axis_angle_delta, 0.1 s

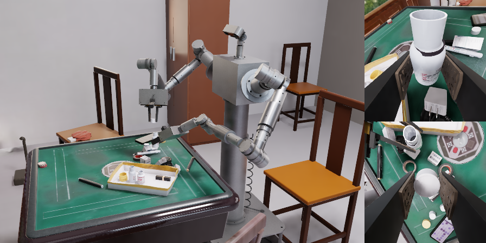R 431 -44 226, 12 27 -95, 88 -48 -2, 28. L 446 54 139, 61 -58 -54, -77 -59 -24, 34. Camera 902 1674 862, -33 -88 -34, -94 35 0

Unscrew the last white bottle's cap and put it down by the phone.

right position: 1.5 -5.1 -2.8; rotation: -0.28 0.45 -0.85 9.0; gripper: 1.7
left position: 2.1 4.8 -0.9; rotation: -0.61 0.18 0.77 5.8; gripper: 2.4
